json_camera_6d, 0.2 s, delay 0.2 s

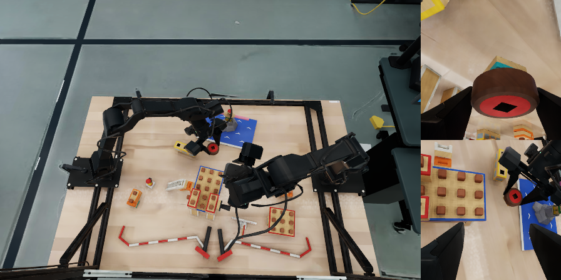R 72 98 792, -45 -8 89, 26 -96 5, 54. L 11 34 1043, 36 68 64, 70 -65 30, 51. Camera 1034, 0 -42 -91
{"right": {"position": [0.072, 0.098, 0.792], "rotation": [-0.856, -0.257, -0.449, 0.263, -0.963, 0.049], "gripper": 0.054}, "left": {"position": [0.011, 0.034, 1.043], "rotation": [-0.618, -0.339, 0.710, 0.700, -0.648, 0.300], "gripper": 0.051}}

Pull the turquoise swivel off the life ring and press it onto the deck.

{"right": {"position": [0.083, 0.080, 0.795], "rotation": [-0.860, -0.216, -0.463, 0.257, -0.966, -0.027], "gripper": 0.054}, "left": {"position": [0.005, 0.023, 1.030], "rotation": [-0.601, -0.354, 0.717, 0.715, -0.640, 0.283], "gripper": 0.011}}
